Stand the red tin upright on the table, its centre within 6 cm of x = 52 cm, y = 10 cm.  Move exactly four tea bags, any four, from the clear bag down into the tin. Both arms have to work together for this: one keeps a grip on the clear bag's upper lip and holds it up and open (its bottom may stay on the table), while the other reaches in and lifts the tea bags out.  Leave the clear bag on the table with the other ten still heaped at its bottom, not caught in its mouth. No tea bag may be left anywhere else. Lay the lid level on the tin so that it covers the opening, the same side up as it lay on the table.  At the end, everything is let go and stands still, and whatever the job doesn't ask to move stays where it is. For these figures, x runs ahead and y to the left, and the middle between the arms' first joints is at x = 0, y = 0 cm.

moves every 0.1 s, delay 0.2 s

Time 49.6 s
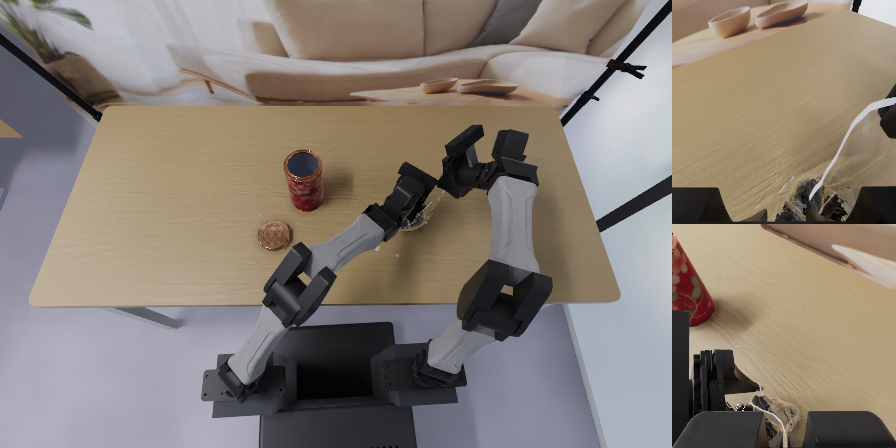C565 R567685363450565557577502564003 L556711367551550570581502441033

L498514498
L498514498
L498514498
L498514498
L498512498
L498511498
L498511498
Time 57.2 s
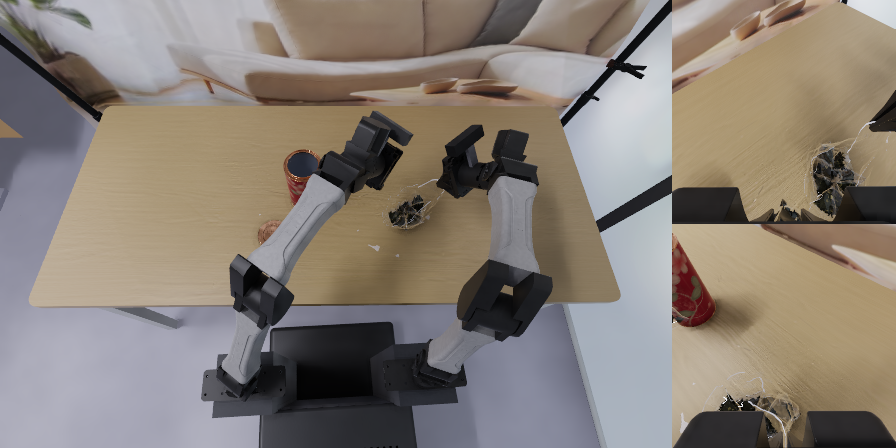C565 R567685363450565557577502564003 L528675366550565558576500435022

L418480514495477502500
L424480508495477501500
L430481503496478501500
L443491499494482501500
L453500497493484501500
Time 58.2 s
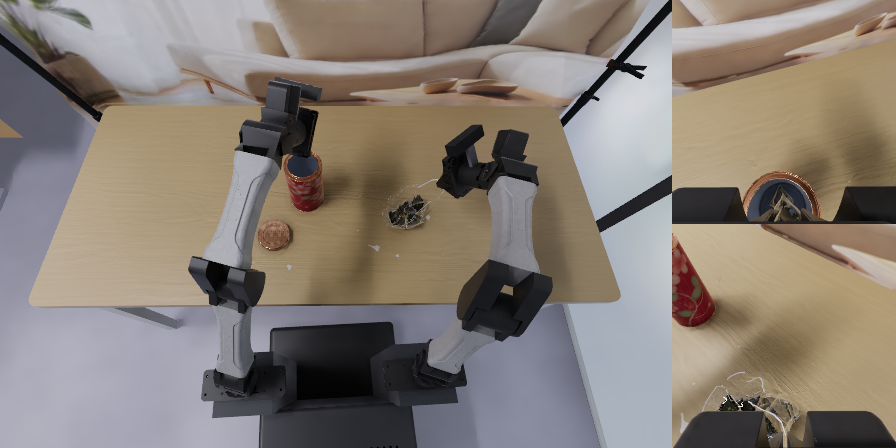C565 R567685363450565557577502564003 L484666380524568569595500468022

L492529495490495502500
L491524495491495502500
L492520496492495501500
L491520496492495501500
L491520496492495502500
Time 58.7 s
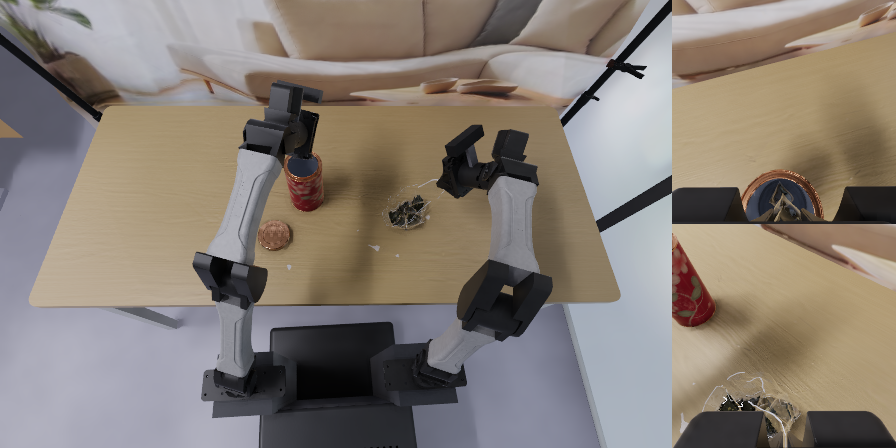C565 R567685363450565557577502564003 L484670380523570567595499468022

L492519496493496502500
L495517497494497502500
L498511497496499501500
L499506498
L500503499
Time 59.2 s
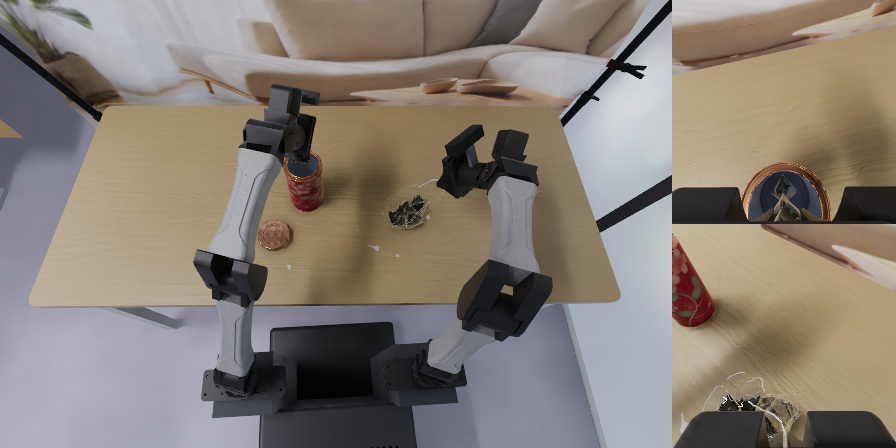C565 R567685363450565557577502564003 L482673379520574564596499472022

L500502500
hold
hold
hold
hold
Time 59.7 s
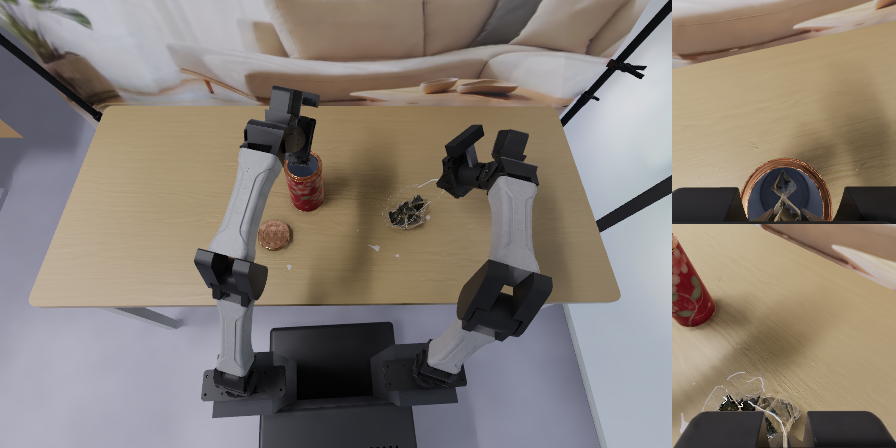C565 R567685363450565557577502564003 L482675379519575563596499472022

hold
L501505502499500500500
L501511503498500501500
L501522504495500501500
L501530505493500502500
L501534505492500502500
L501534504492500502500
L501522503494500502500
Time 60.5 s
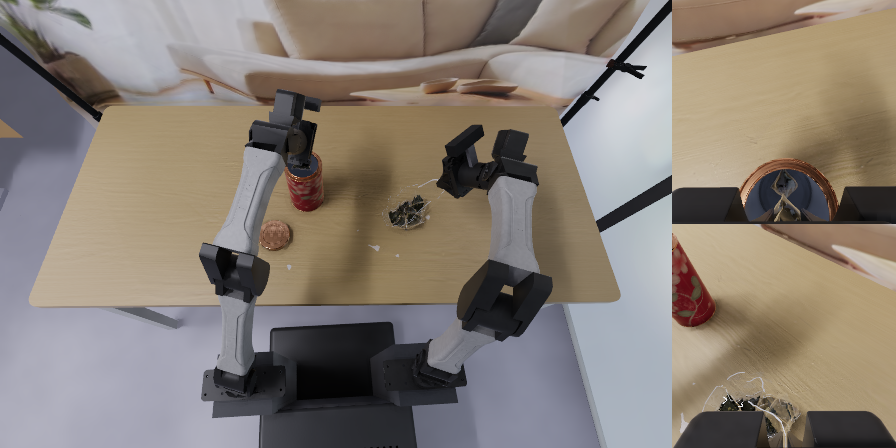C565 R567685363450565557577502564003 L482683380518579558596499473021

L501510502497500501500
L501497502
L501490501
L501489501
L501489502
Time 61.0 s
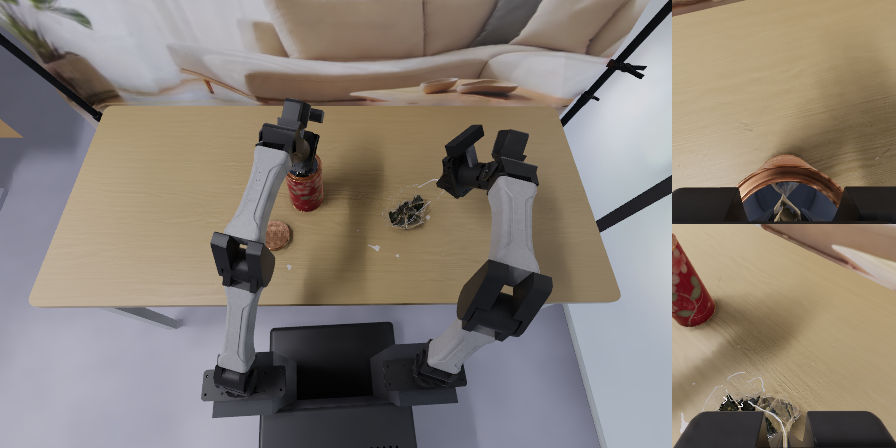C565 R567685363450565557577502564003 L482694380515585550596498473021

L501489502
L501489502
L501491502
L501495501
L500497500
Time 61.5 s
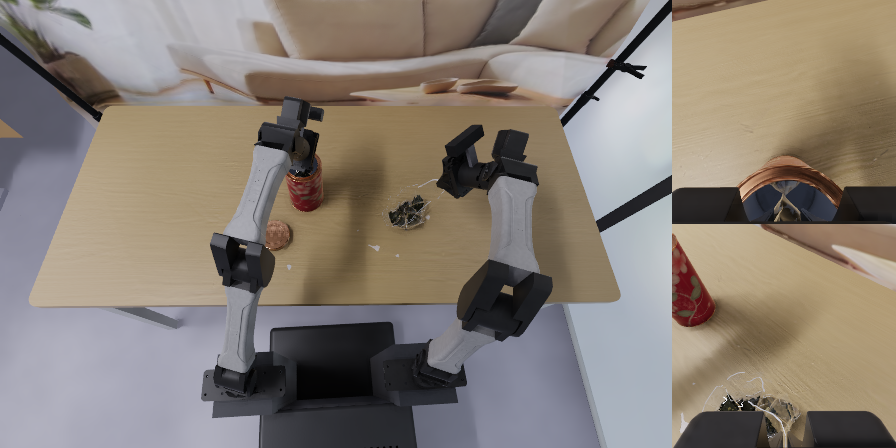C565 R567685363450565557577502564003 L482692381516584551596498473021

L500497500
L500498500
hold
hold
L500500500500500500514
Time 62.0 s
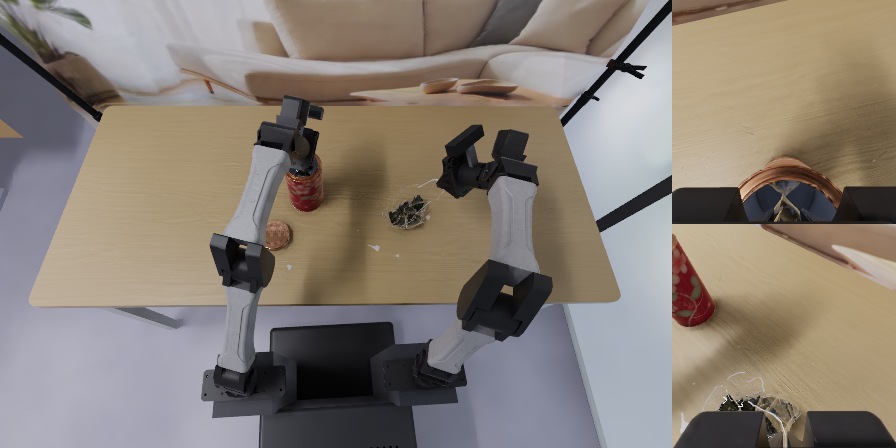C565 R567685363450565557577502564003 L482691381516584552596498473021

L500500500500500500510
L500500500500500500506
hold
hold
hold
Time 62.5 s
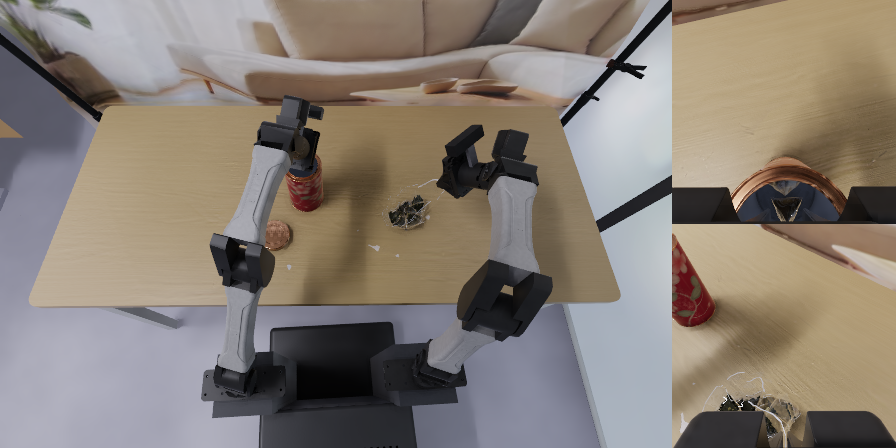C565 R567685363450565557577502564003 L482691381516584552596498473029

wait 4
L500494499501500499500
L500488499503500499500
L499472497506500498500
L498456494509500497500
L498439491513500496500
L498425488516500495500
L505429486516502495500
L513441485514504495500
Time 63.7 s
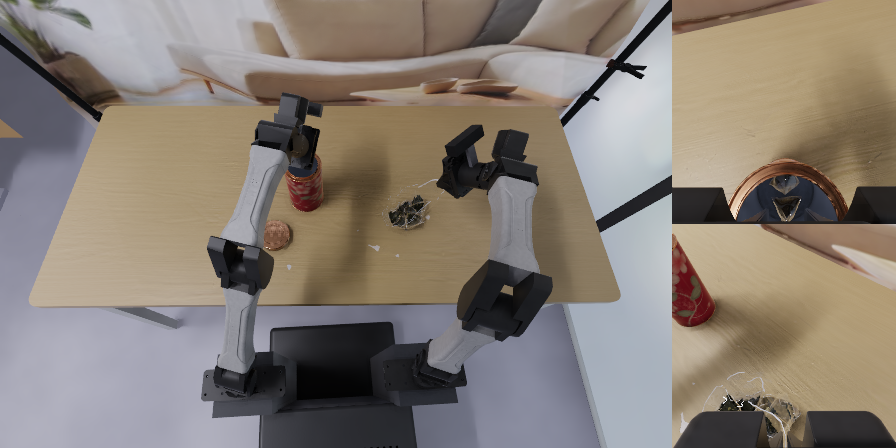C565 R567685363450565557577502564003 L482685380517581556596499473031

L531464486511507496500
L547482487509510496500
L568492484510515496500
L578492481512517494500
L580485477515517492500
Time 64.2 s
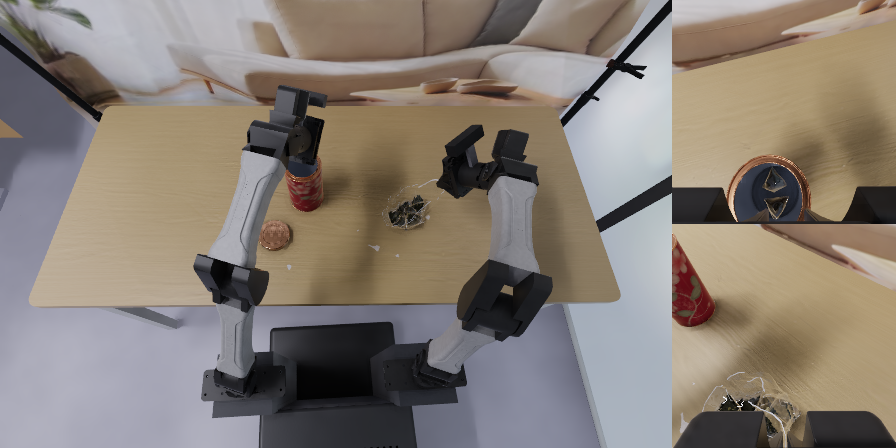C565 R567685363450565557577502564003 L489672375523574563594499467031

L579475476518517490500
L576470473519517488500
L573470470518516487500
L564476470516515488500
L558481471514513488500
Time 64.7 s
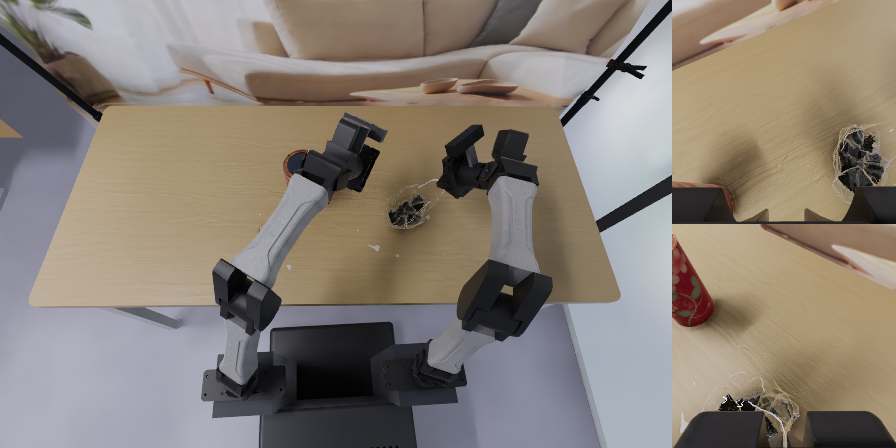C565 R567685363450565557577502564003 L519677362540570559583499445031

L546493479510510491500
L538503485507508493500
L527516496503505497500
L521530502500503500500
L516537505498502502500
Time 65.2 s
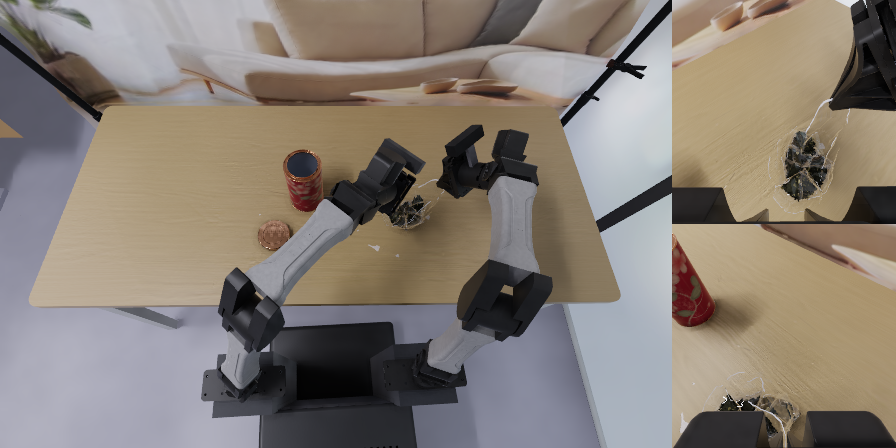C565 R567685363450565557577502564003 L538681350553564556574499432031

L514546505496501504500
L511539502496501503500
L510528500498501502500
L509514500
L509507500
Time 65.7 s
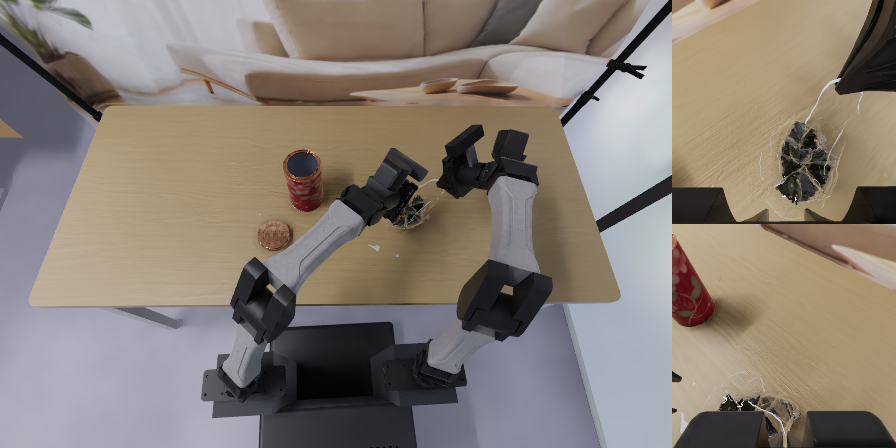C565 R567685363450565557577502564003 L540693352550569552573499432031

L509506500
L509506500
L509506500
L509506500
L508506500
L505507499
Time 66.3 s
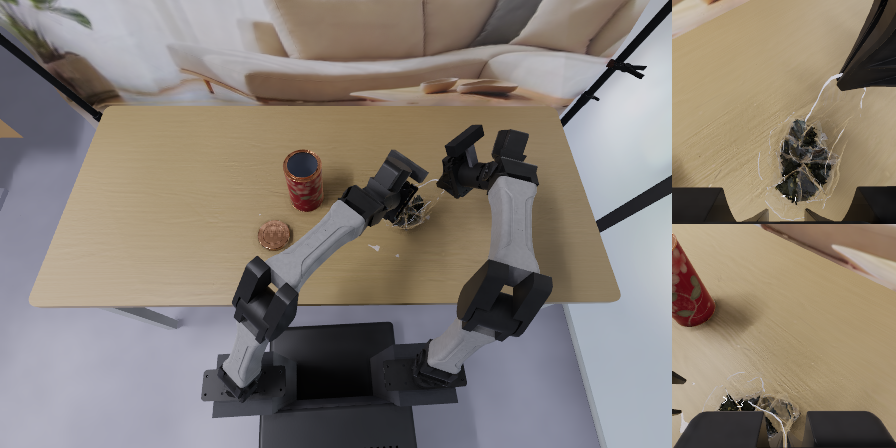C565 R567685363450565557577502564003 L541694352550569552573499432031

L501505500
hold
L499498501
L500498501
hold
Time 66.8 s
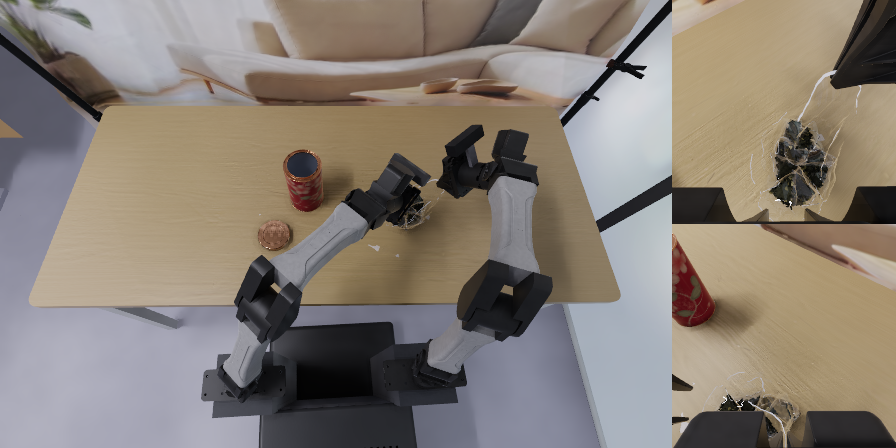C565 R567685363450565557577502564003 L542696351551569552572499431031

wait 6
R500500502500502500500
R500500503500504500500
R500500506500507500500
R501500508500510499500
R500498511501511499500
R498496512502511499500
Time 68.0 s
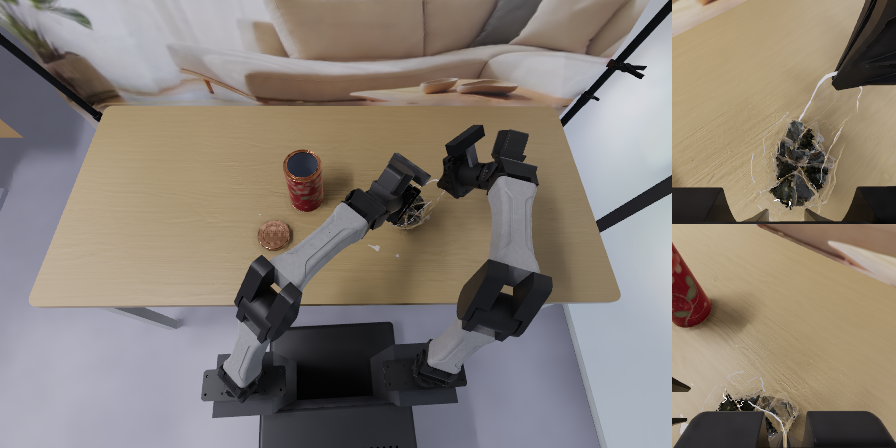C565 R568686363453566558579503561003 L542696352551568552573499431031

R498493512504510500500
R498491511505509500500
R498489508505506500500
R498487507506504499500
R497486506506502499500
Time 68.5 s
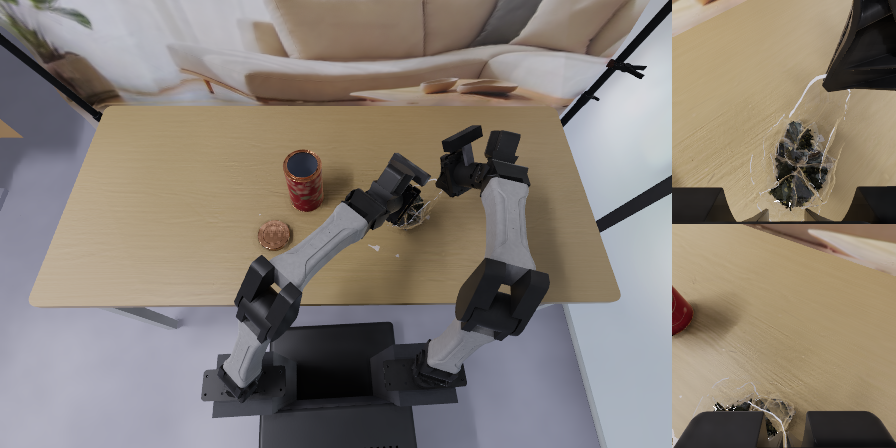C565 R568689366459568561586505552003 L542696352551568552573499431031

R497487505505501499500
R497487505505501499500
R497489504505500499500
R498492503504500499500
R500497501
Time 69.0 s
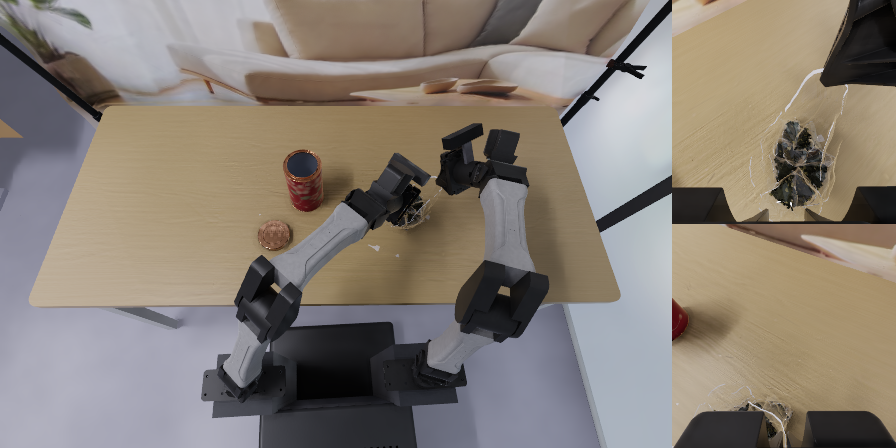C565 R568687367461567564587503549003 L542696352551568552573499431031

hold
R500503500
R500503499
R500503499
R500503499
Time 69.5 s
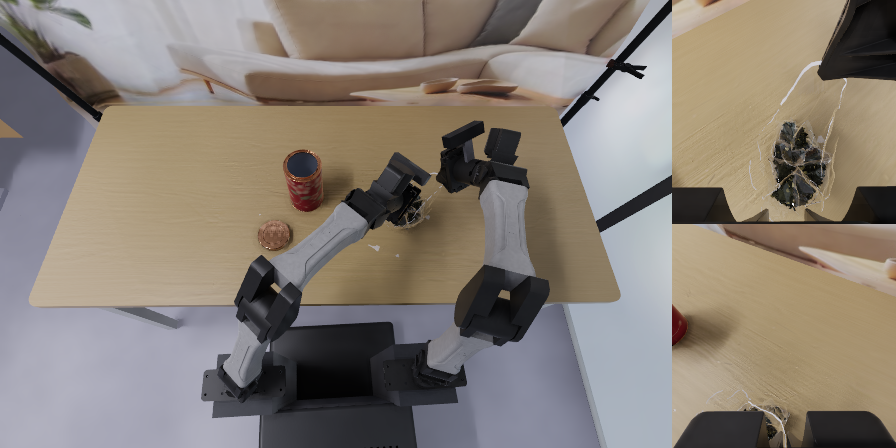C565 R568685368462565566587501549003 L543695352551568553573499431031

R500503499
R500503499
R500503500
R500502500
R500502500
R500502500 L504501503500502498500
R500502500 L508502505501503496500
R500502500 L520504511503507491500
L531506516505511487500
L539507521507514483500
L541506523508517480500
L540501524511519479500
L540496523513520478500
L534497518513519481500
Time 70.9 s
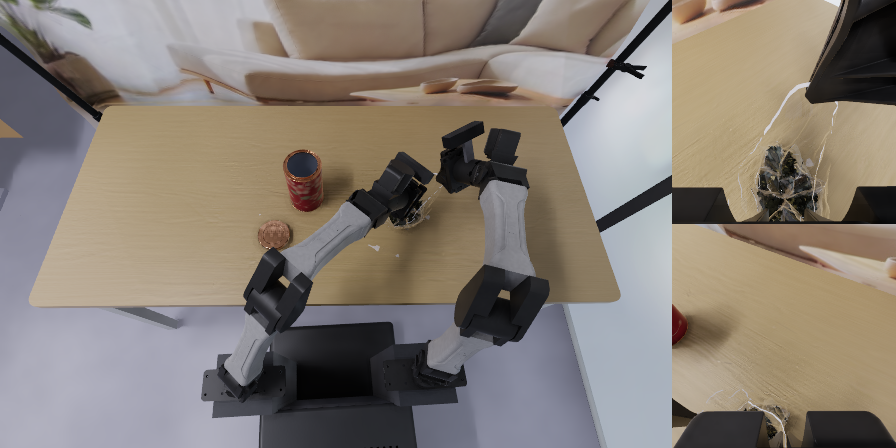C565 R568685367462565566587501549003 L552700357564559549565492425031

L529500512512517484500
L520503507509513490500
L513505504507510493500
L507504502505507496500
L504503501504506497500
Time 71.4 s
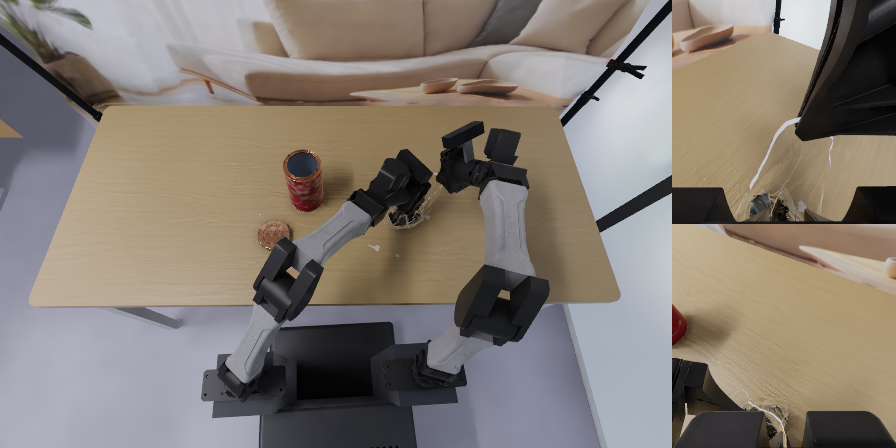C565 R568685367462565566587501549003 L562702363580542543552488415031

L502503502504505498500
L501504501503504499500
L500505502503504499500
L500505502503504499500
L499506501502503499500
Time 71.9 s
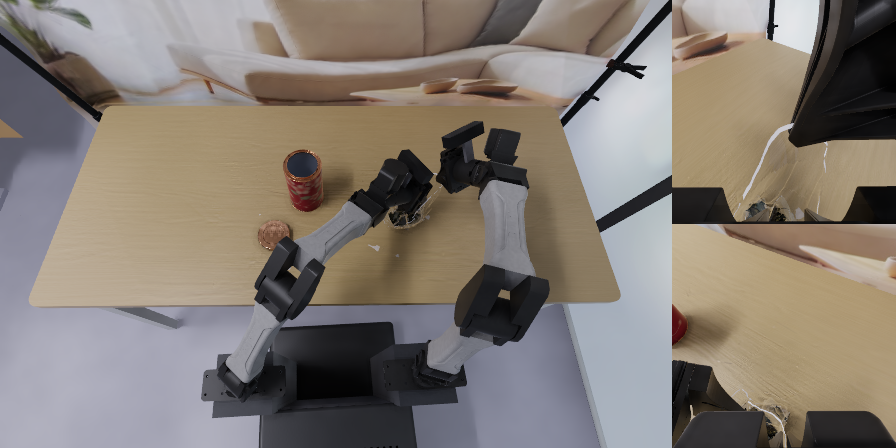C565 R568685367462565566587501549003 L563701363582540542550489414031

L499507500
L499507498
L500505498
L500503498
hold
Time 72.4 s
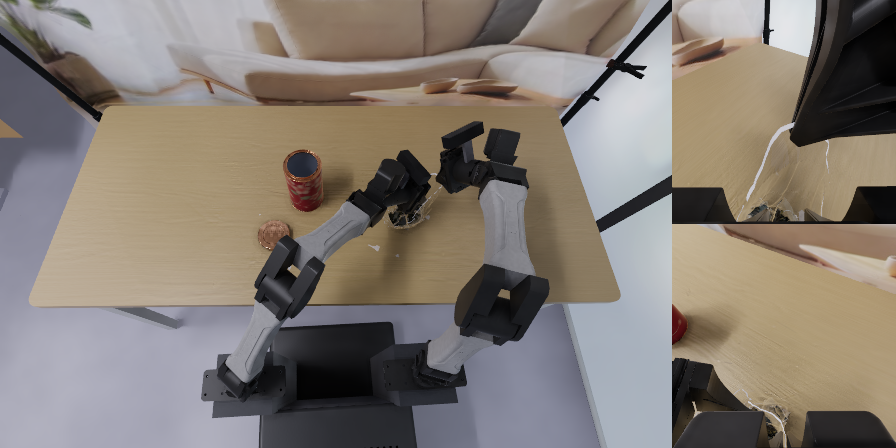C565 R568685368462565566587501549003 L563702364583538540547490412031

hold
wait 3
L500505500499500501500
L500510500
L500519499498500503500
L500526499497500504500
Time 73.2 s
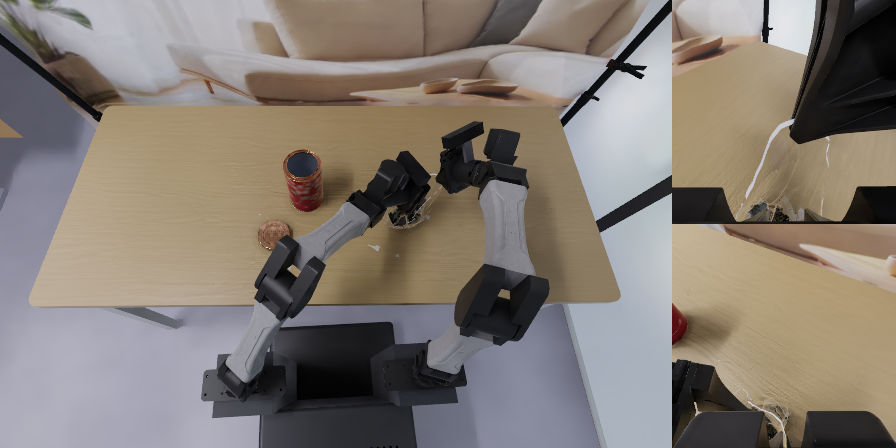C565 R568685367462565565587501549003 L563703363583538540547490412031

L499530499496500504500
L499531498496500504500
L499524498497500504500
L499517499497500503500
L499513499498500502500
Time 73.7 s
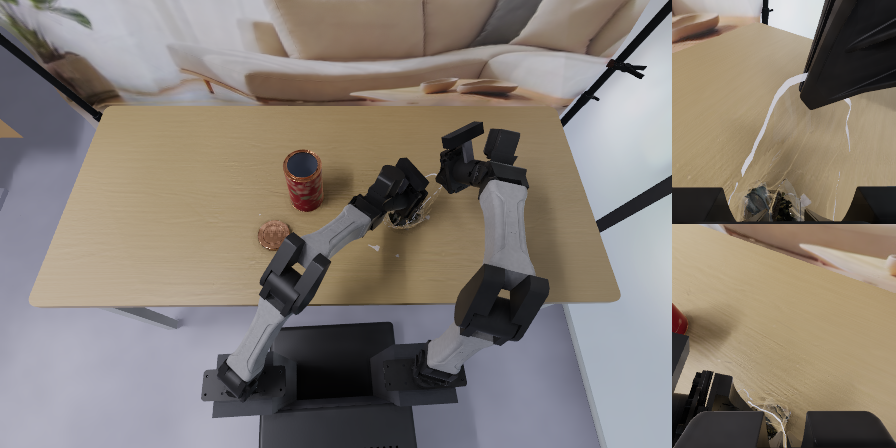C565 R567685367462565565587501549003 L563712363582543538547488413031

L499511499
L499510499
L499510499498499502500
L499509499
L499509499
L499508499
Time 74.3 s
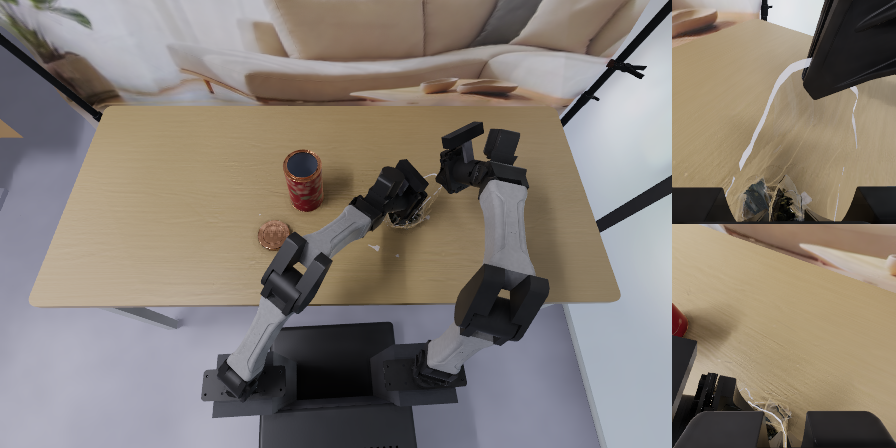C565 R567685367462565565587502549003 L563714363582543538547488412031

L498507499
L498506499
L498504499
L499502499
L498501500
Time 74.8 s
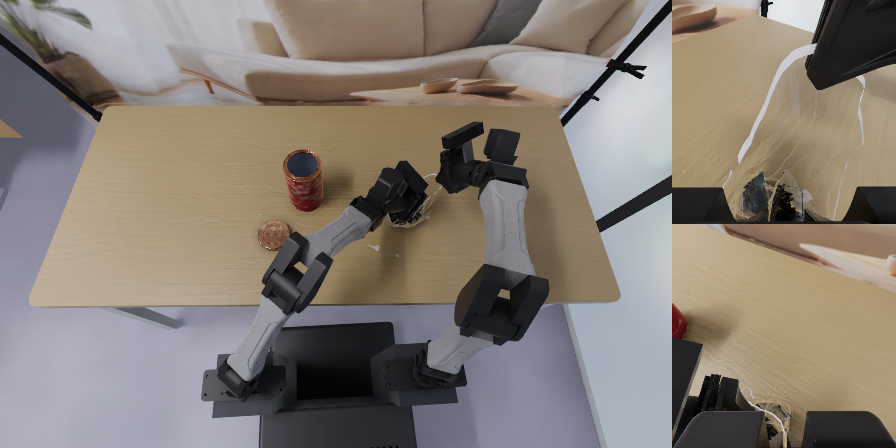C565 R567685367462565565587502549003 L563715363582544538547487413031

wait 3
L499501499499500501495
L499501499499500501495
L500500499500500501490
L500500499500501501490
L500499500500500500495
L500498500500500500491
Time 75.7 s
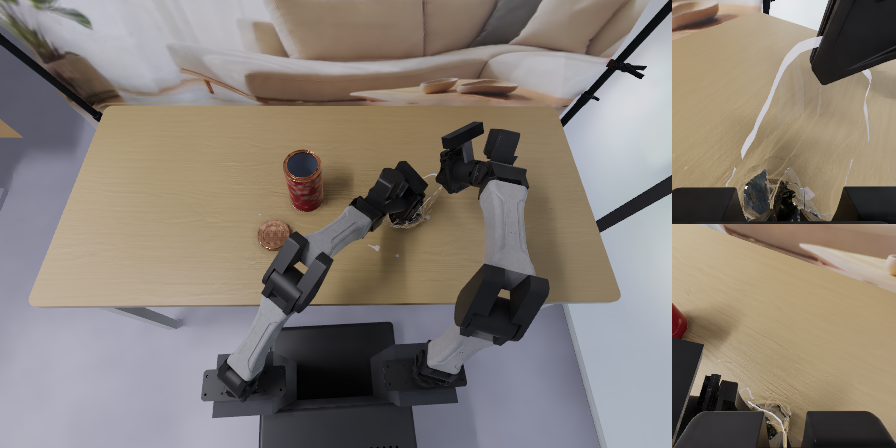C565 R568685367462565565587502549003 L562716363581545538548487413021

L501498500500501500495
L501498500501501499495
L501497501501500499495
L502497500501501499505
L502498500
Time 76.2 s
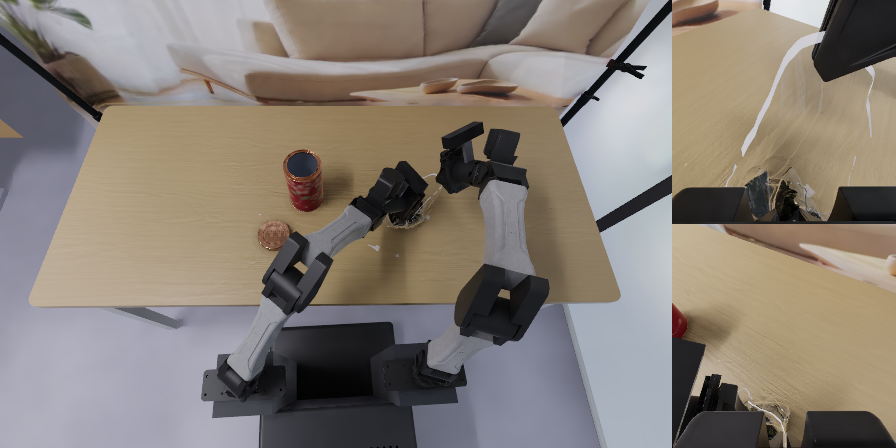C565 R568685367462565565587501549003 L562716363580546538548487413017

L501498501
L501498500
L501498500
L502498500
L502498500
L501498500
L501498500
L501498500
L502498500
L502498500
L501492501501500498500
L502486501502500498500
L502472501504500496500
L503458501506500494500
L500444502507499494500
L499430502508499493500
L490421500506496498500
L482416498504493502500
L471415494502490508500
L459418491500488514500
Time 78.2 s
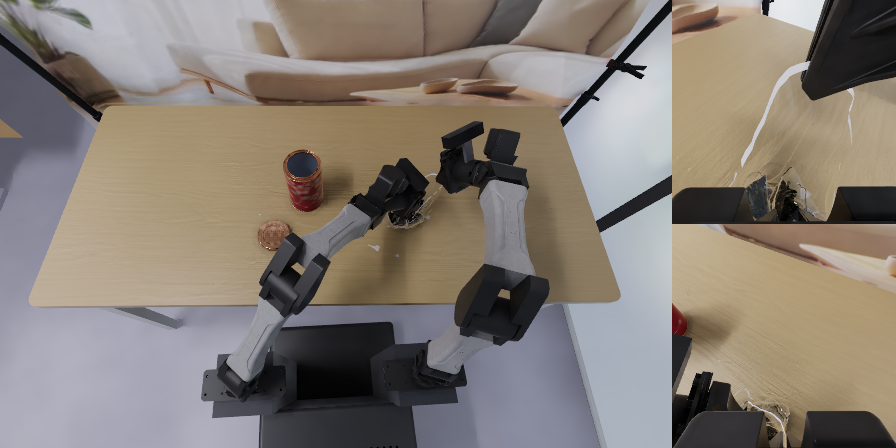C565 R568685367462565565587501549003 L561711362580546537548487413017

L448427485498486518500
L439436481496485520500
L429446485495483519500
L423452492495482518500
L415456509496478513500
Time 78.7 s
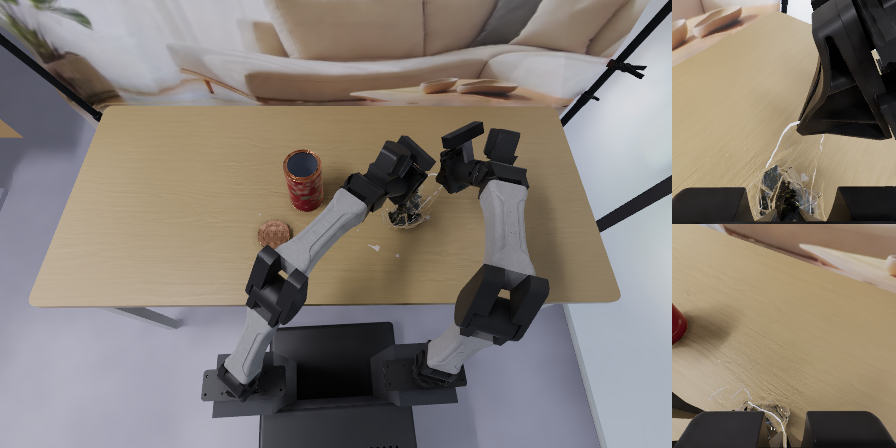C565 R568685367462565565587501549003 L551689359569558543557492418017

L408457524498475510500
L403456530500472507500
L404453529501471504500
L409452522502472502500
L412450516502472501500
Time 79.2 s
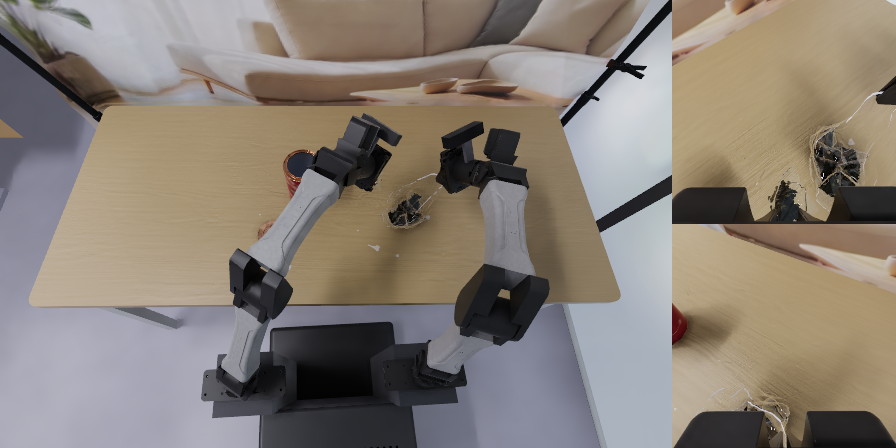C565 R568685367462565565587501549003 L522681366548571551576496435017

L420450509503474501500
L426451505503476500500
L439464500502479501500
L449475498500482501500
L464491497497486502500
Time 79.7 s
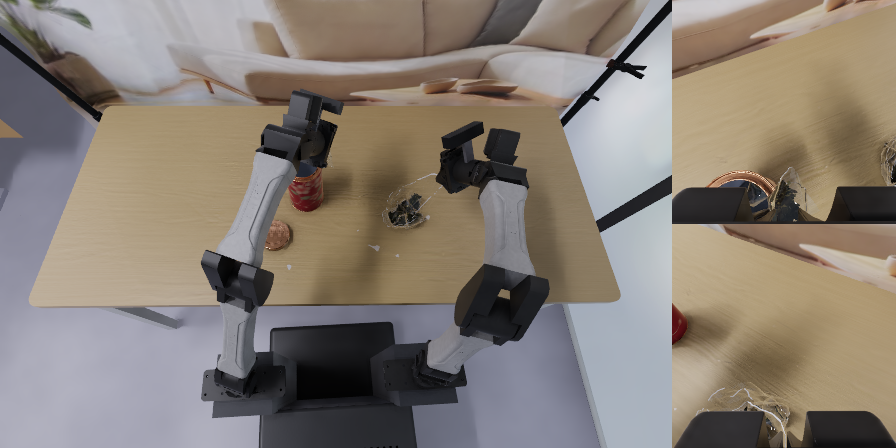C565 R568685367462565565587501549003 L492673376530573561591497459017

L475500499496489502500
L485504501497491502500
L489511501496493502500
L490508499497493502500
L490501498499493502500
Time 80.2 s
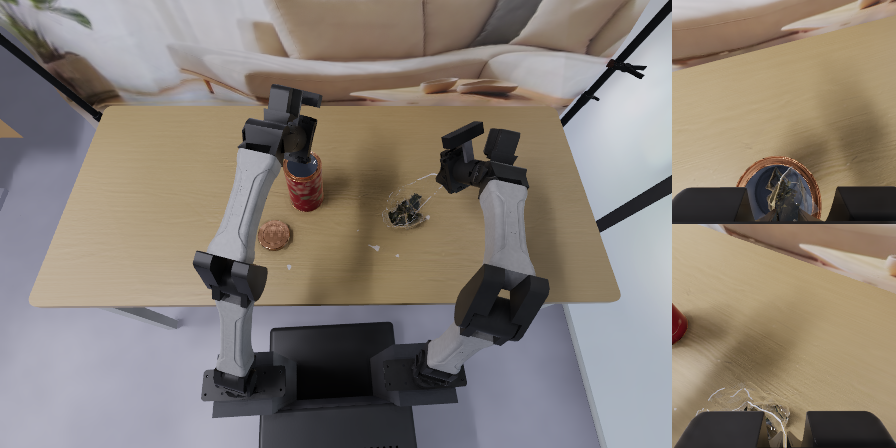C565 R568685367462565565587501549003 L483674377523576561594497467017

L489496498500493502500
L489496498500494502500
L490496498500494501500
L490496498500494501500
L491496497500495501500
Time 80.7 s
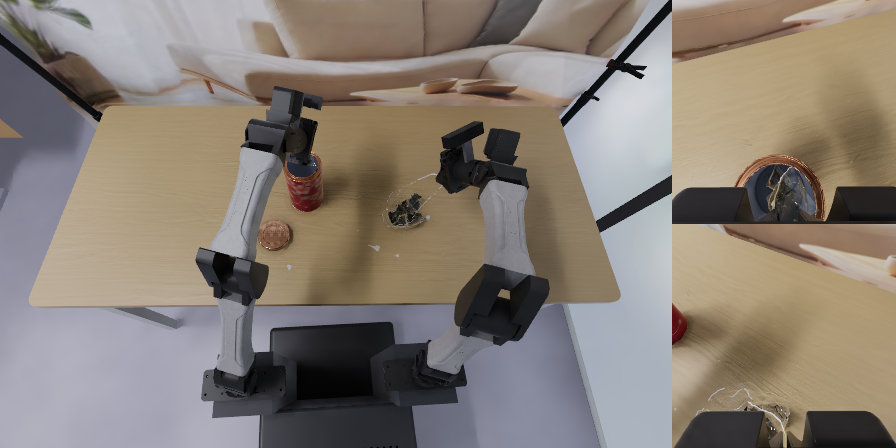C565 R568685367462565565587501549003 L483676377522577560595498468017

L492496497500496501500
L495496497
L497493497
L499492498
L500492498
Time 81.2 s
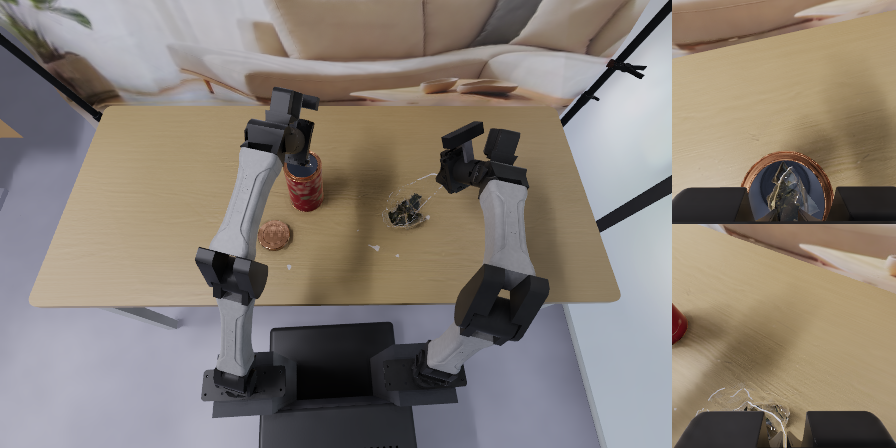C565 R568685367462565565587501549003 L481677377518578560596499473017

L500493498
L500492499
L501493499
L501494501
L501496501
L501498501
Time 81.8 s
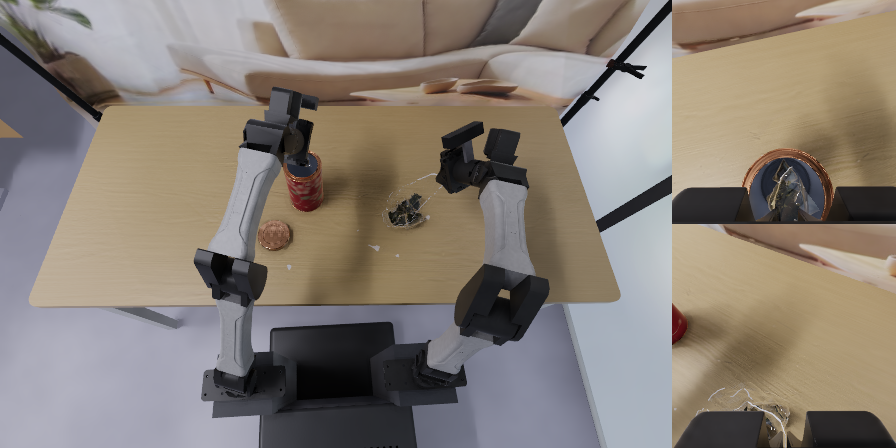C565 R568685367462565565587501549003 L480676377518578560596499473017

L501498501
L501498501
L501498501
L501498501
L501498501
L501498501
L501498501
L501498501
L501498501
L501504503499500500500
L501510504498500501500
L501522505495500501500
L500539506491500503500
L500551507489500503500
L500561508486500504500
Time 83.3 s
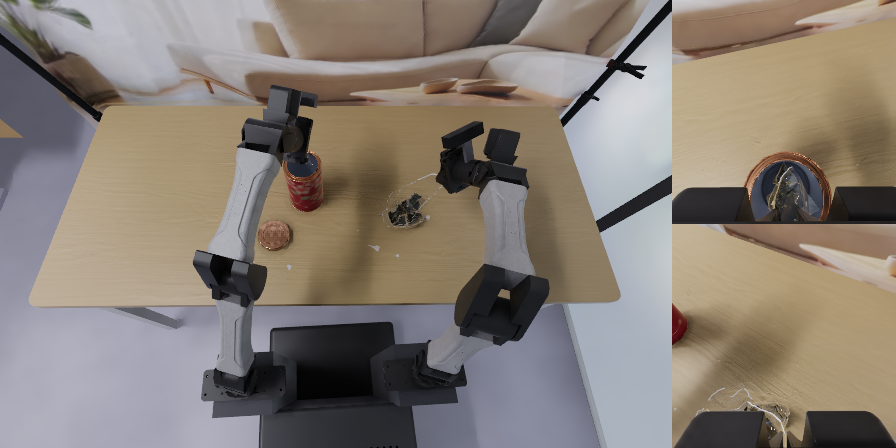C565 R568685367462565565587501549003 L481674377518577562596499473016

L500560507487500504500
L500556506488500504500
L500543504490500503500
L500534503492500502500
L500532503493500502500
